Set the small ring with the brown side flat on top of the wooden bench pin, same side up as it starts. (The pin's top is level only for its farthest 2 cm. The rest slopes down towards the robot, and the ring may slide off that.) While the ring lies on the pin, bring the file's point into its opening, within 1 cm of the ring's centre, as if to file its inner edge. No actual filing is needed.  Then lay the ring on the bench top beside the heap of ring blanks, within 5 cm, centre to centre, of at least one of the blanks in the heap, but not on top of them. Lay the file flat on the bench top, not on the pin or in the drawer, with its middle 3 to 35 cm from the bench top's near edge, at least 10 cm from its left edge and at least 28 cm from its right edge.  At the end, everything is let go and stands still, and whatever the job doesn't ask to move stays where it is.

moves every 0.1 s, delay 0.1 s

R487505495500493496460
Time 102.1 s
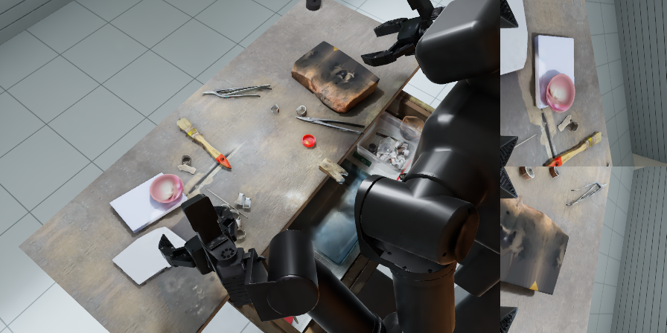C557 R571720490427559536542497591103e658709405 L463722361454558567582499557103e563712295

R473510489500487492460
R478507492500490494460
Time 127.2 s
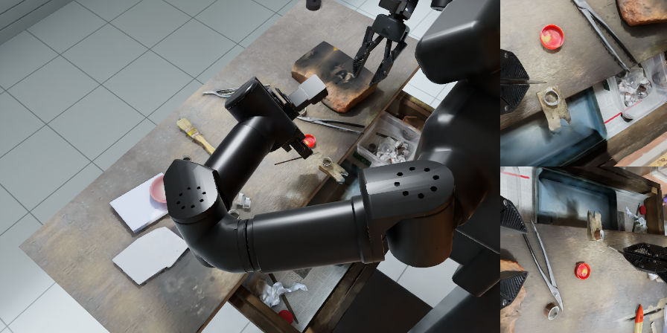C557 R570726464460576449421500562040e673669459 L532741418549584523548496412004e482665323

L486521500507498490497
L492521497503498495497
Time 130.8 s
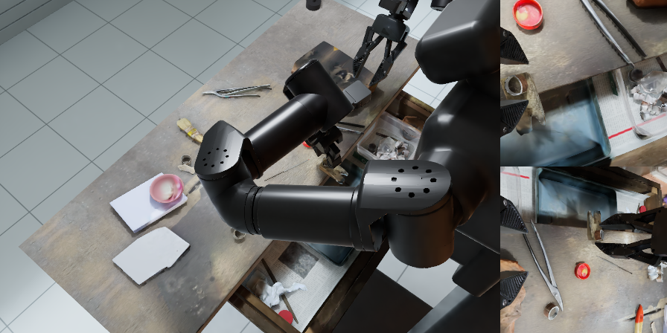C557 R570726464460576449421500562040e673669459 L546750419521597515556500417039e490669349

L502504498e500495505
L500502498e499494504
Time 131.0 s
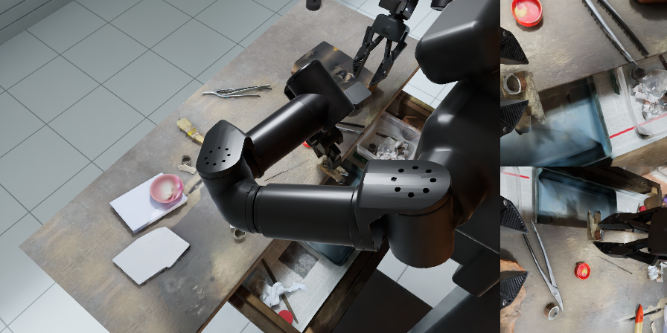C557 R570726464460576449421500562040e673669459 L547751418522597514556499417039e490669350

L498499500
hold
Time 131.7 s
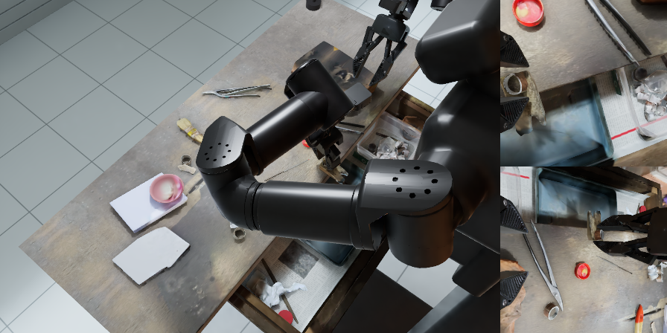C557 R570726464460576449421500562040e673669459 L547751418520597514556500417023e490668350

L500500499500500500489
L500500500500500500489
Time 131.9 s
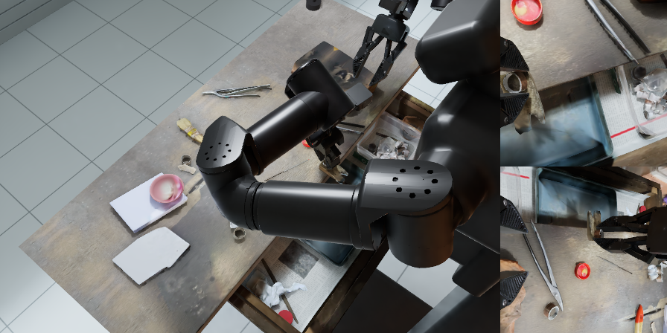C557 R570726464460576449421500562040e673669459 L547751418521597514556500417023e490668350

L499500500500500500489
L486489501
L471477503500499500490
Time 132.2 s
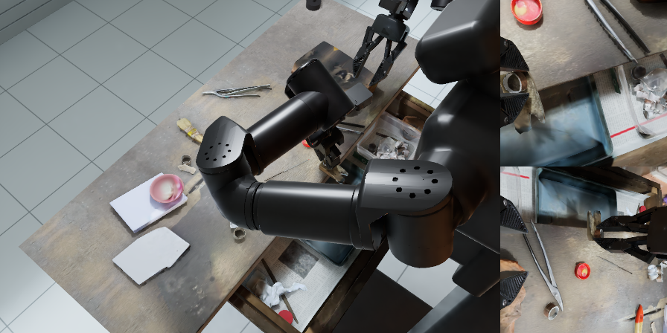C557 R570726464460576449421500562040e673669459 L546750418522597513555499417023e489666349

L462482498501497501490
L463492490501496501490
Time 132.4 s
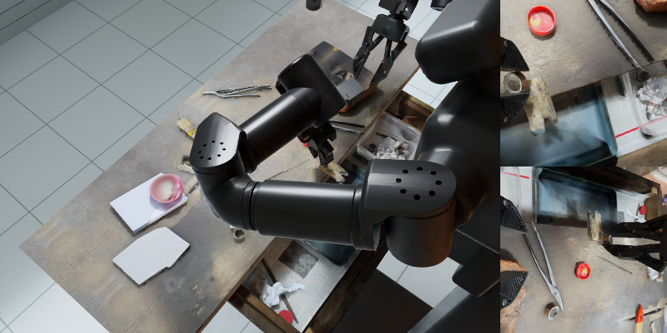C557 R570726464460576449421500562040e673669459 L539745418521597514557499418023e486662345

L467499485500496501490
L467500485500497501490e489483474
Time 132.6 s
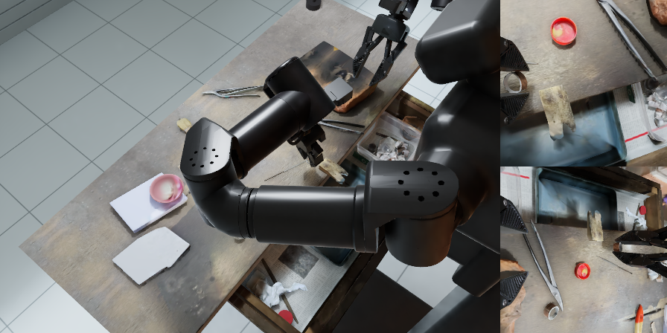C557 R570726464460576449421500562040e673669459 L533745414521597514559499419023e483659340

L466500484500497501490e490483472
L466499483500496501490
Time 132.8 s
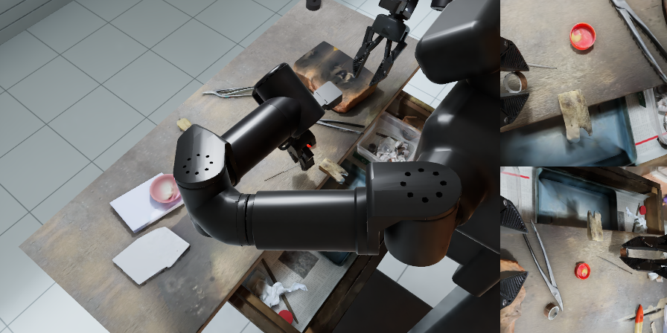C557 R570726464460576449421500562040e673669459 L527745411521597514561499420023e481657335

L467499485500496501490
L466499483500497501490
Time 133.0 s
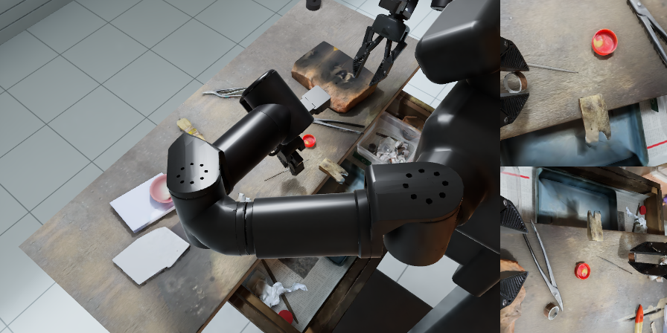C557 R570726464460576449421500562040e673669459 L521745408520597515563499422023e480654329

L467499485500497501490
L467500484500496501490
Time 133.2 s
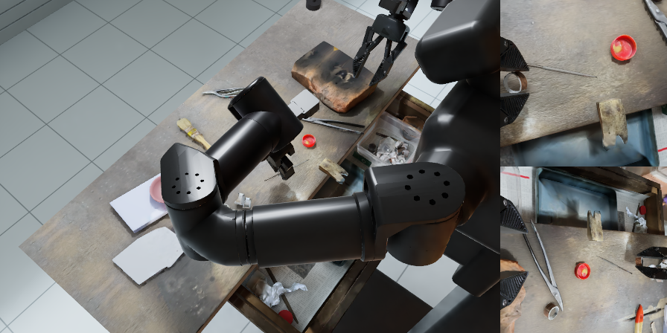C557 R570726464460576449421500562040e673669459 L514745404520597515564499423023e479653324

L467501485501496501490
L470502485500497501490
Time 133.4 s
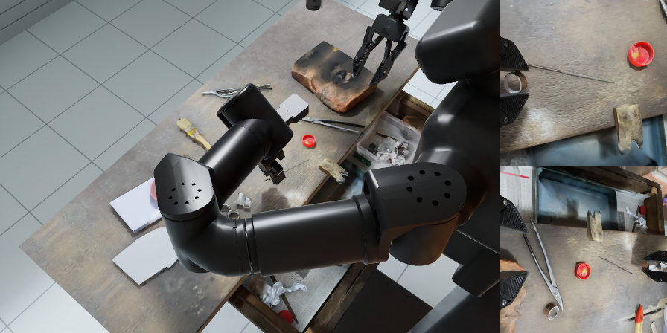C557 R570726464460576449421500562040e673669459 L509745401519597516566499425023e479651318

L480501490
L489507496
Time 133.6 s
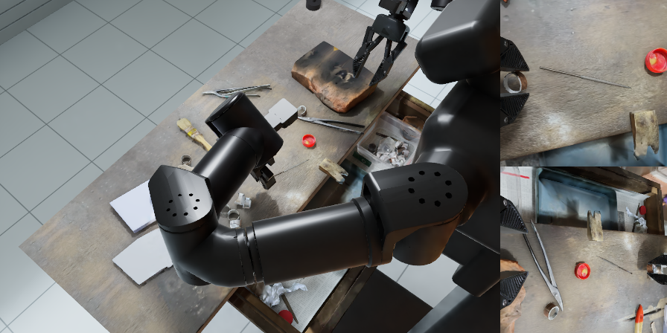C557 R570726464460576449421500562040e673669459 L504746399519597516567499425023e479651315

L493513499
L495516498
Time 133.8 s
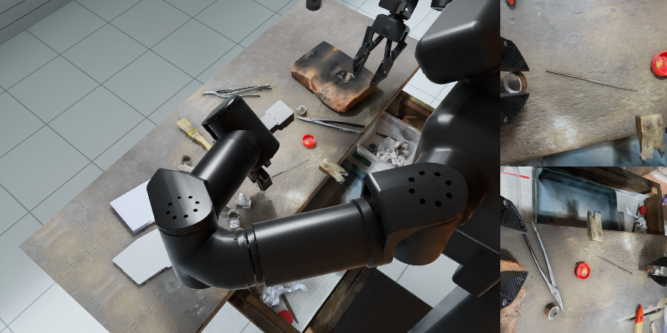C557 R570726464460576449421500562040e673669459 L503748399519597516567499425023e479651315

L496513498500499501490
L497510499
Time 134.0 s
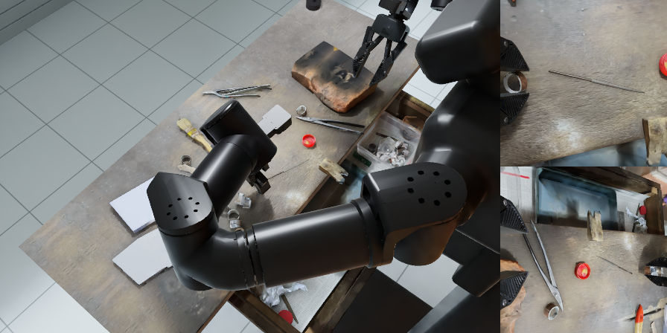C557 R570726464460576449421500562040e673669459 L503751398518597516567500426023e479652315

L498508499
L498507499
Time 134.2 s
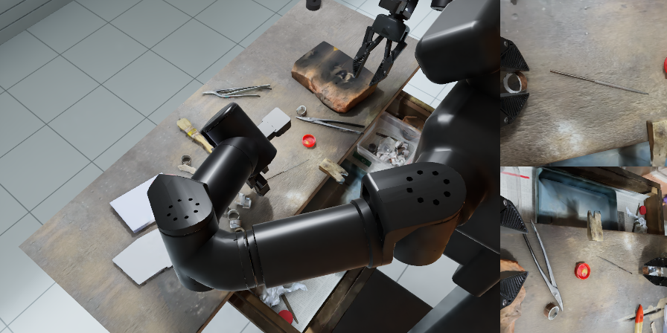C557 R570726464460576449421500562040e673669459 L502752398518597516567500426023e479653315

L498507500
L497507500
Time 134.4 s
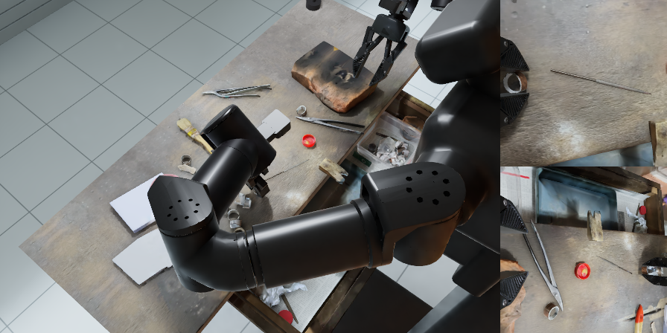C557 R570726464460576449421500562040e673669459 L502753398518597516567500426023e479653315

L497507500
L498505500
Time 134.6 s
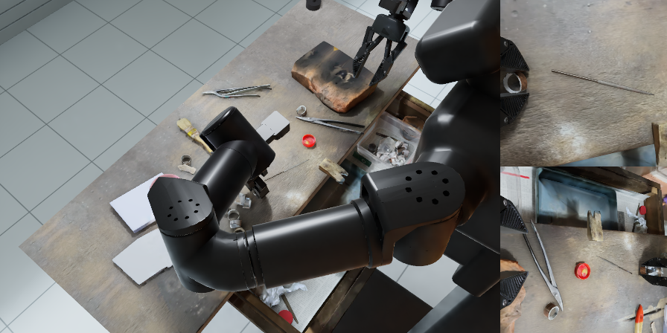C557 R570726464460576449421500562040e673669459 L502754398518597516567500426023e480654315

L499503500
hold
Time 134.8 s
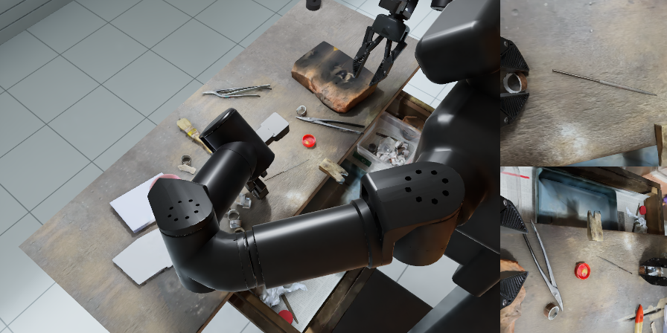C557 R570726464460576449421500562040e673669459 L502755398518597516567499426023e480654315

hold
hold
hold
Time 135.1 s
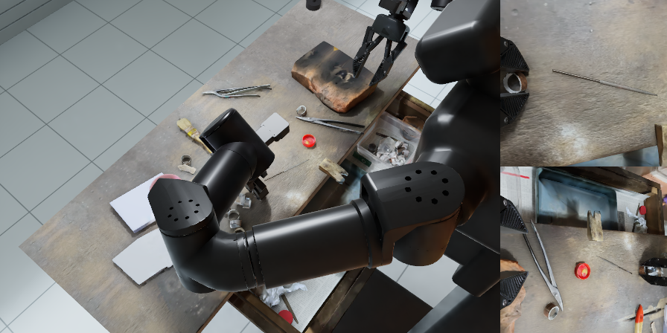C557 R570726464460576449421500562040e673669459 L502755398518597516567500426023e480654315

hold
hold
L499500500500500500514
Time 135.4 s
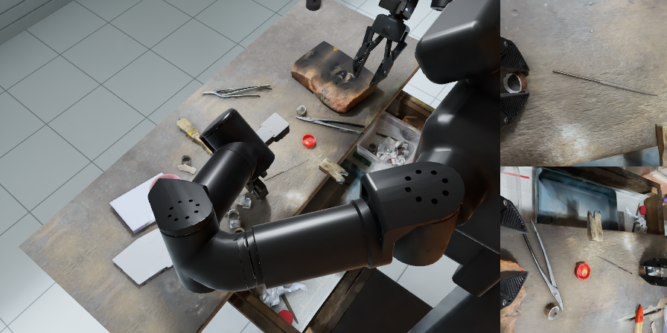C557 R570726464460576449421500562040e673669459 L501755398518597516567500426023e480654315

L499499500500500500511
L500499500500500500508
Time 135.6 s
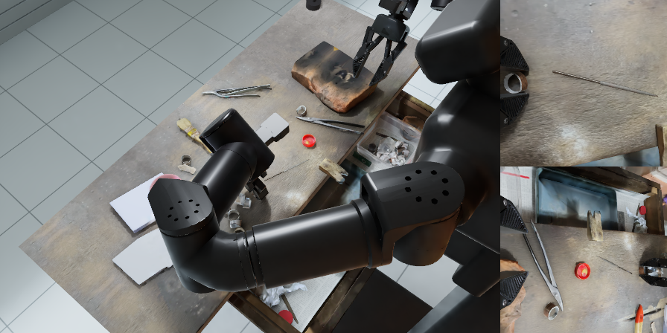C557 R570726464460576449421500562040e673669459 L501755398518597516567500426028e480654315

hold
L500482500
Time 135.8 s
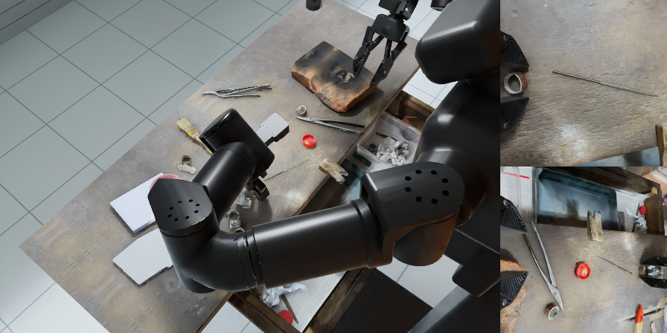C557 R570726464460576449421500562040e673669459 L501755398518597516567500426033e480654314

L499464499
L495455498
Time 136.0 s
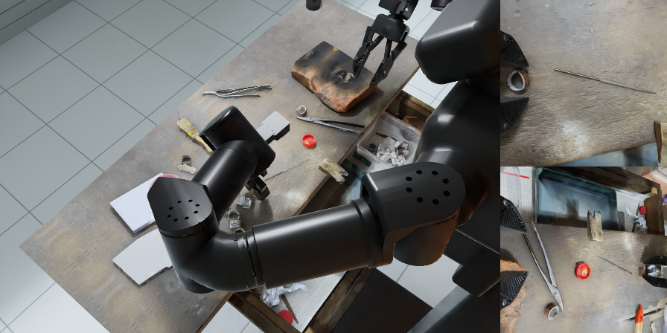C557 R570726464460576449421500562040e673669459 L502749397518597515567499426033e479651313

L491456494
L487458489
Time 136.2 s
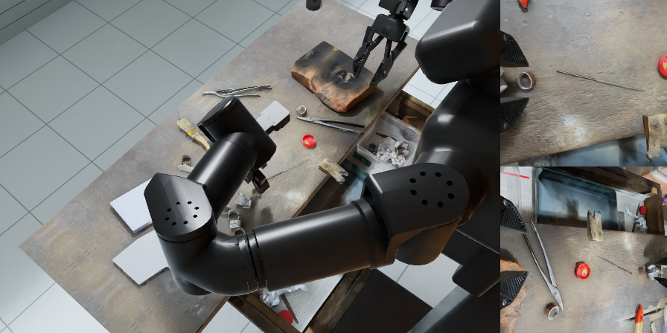C557 R570726464460576449421500562040e673669459 L500740396518597516567499426033e479647310

L485459486
L490475492
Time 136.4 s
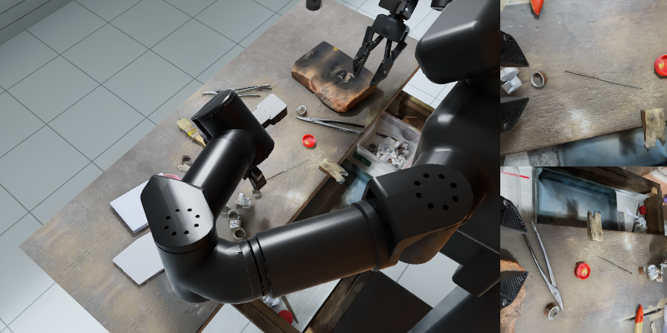C557 R570726464460576449421500562040e673669459 L499734393519597515567499426033e480644307

L494490499
L500498500
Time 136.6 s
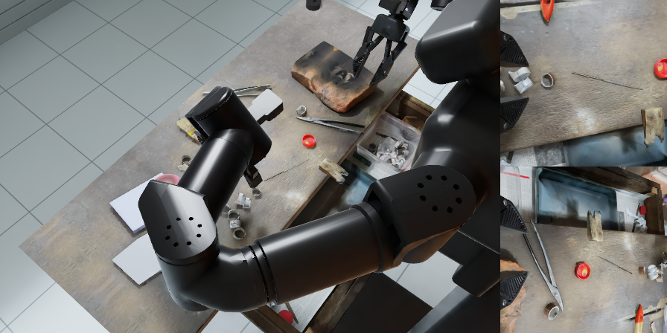C557 R570726464460576449421500562040e673669459 L497730392518597516567500426033e480642304

hold
hold
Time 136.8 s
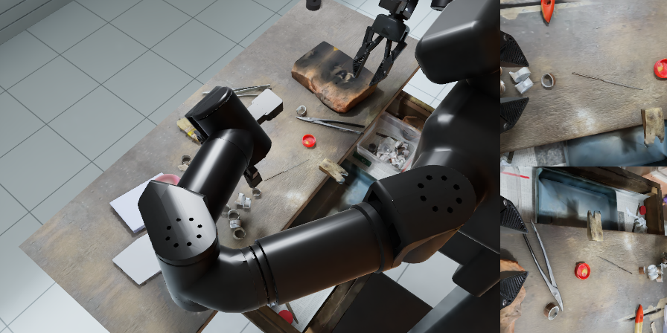C557 R570726464460576449421500562040e673669459 L497730392518597516567500426033e480642304

hold
hold
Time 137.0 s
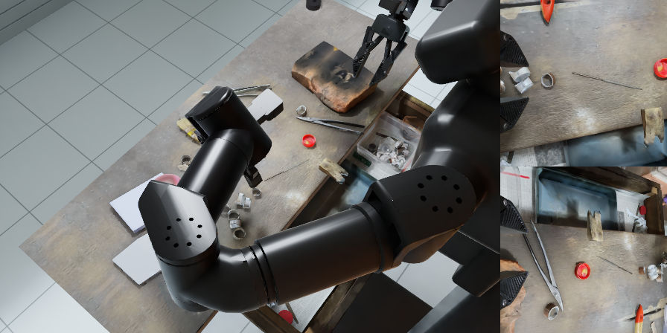C557 R570726464460576449421500562040e673669459 L497730392518597516567500426033e480642304

hold
hold
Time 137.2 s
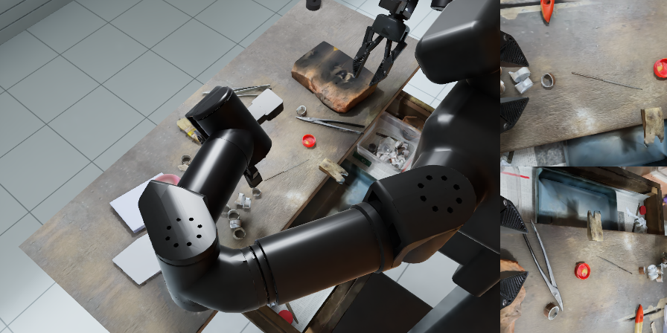C557 R570726464460576449421500562040e673669459 L497730392518597516567500426033e480642304

hold
hold
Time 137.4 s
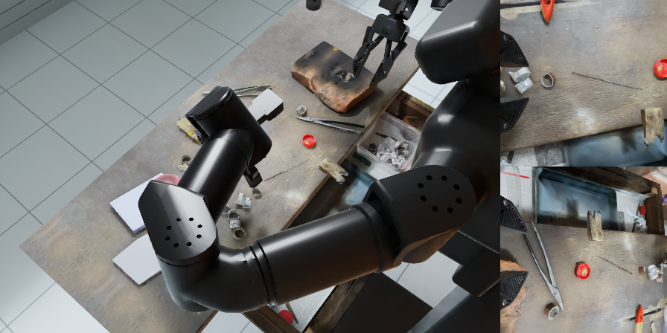C557 R570726464460576449421500562040e673669459 L497730392518597516567500426033e480642304

hold
hold
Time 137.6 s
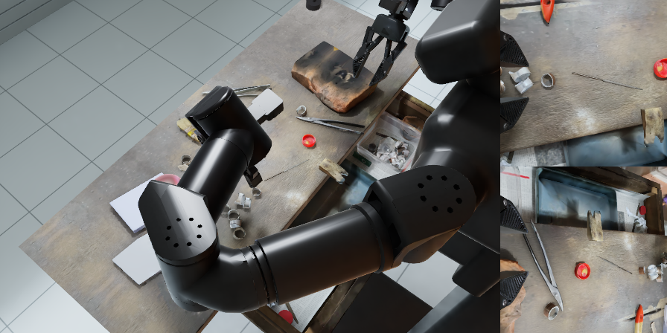C557 R570726464460576449421500562040e673669459 L497730392518597516567500426033e480642304

hold
hold
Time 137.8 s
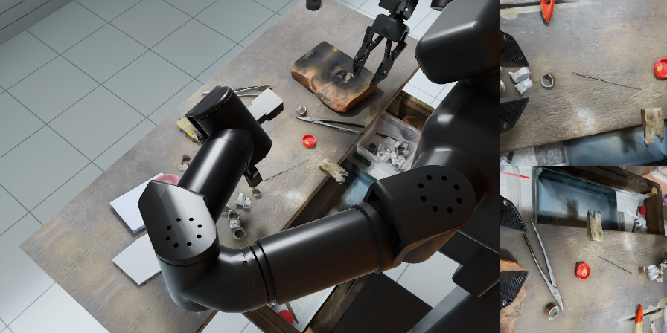C557 R570726464460576449421500562040e673669459 L497730392518597516567500426033e480642304

done
